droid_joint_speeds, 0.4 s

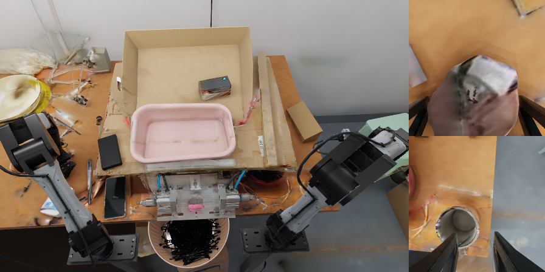R joints -60 99 70 -56 -20 -62, 212 -525 138, 34 9 -94, 7 -100 -7, 41. L joints 31 132 91 -54 -18 -109, 316 515 19, -23 22 -95, 66 75 1, 98. Camera -178 -35 910, 57 -3 -82, -5 -100 0

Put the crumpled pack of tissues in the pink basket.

[0.00, 0.00, 0.00, 0.00, 0.00, 0.00, 0.59, 0.00, 0.00, 0.00, 0.00, 0.00, 0.00, 0.01]
